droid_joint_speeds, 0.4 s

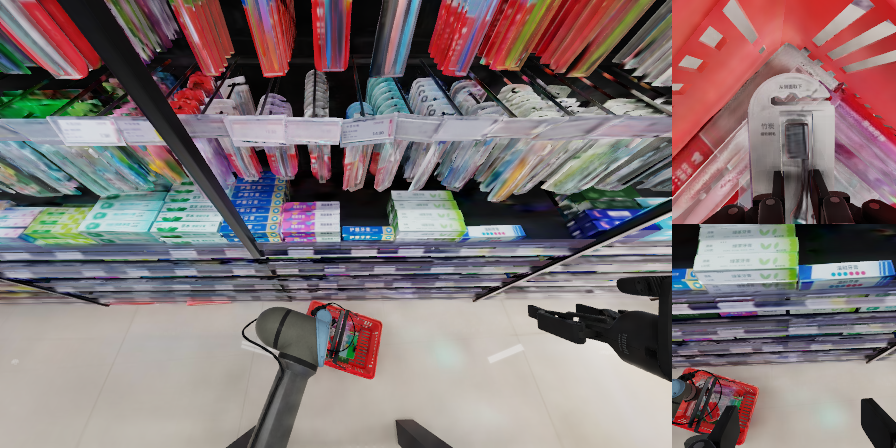R joints -72 -53 -112 -78 82 15, 373 -411 1067, 49 0 -87, 1 -100 1, 87. L joints -108 -186 -82 -4 90 -44, 465 59 112, 0 0 -100, 44 -90 -1, 22. Camera 289 4 1507, 54 -1 -84, -1 -100 0

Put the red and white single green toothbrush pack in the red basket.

[0.00, 0.00, 0.00, 0.00, 0.00, 0.00, 0.00, 0.00, -0.01, 0.01, 0.00, 0.00, 0.00, 0.95]
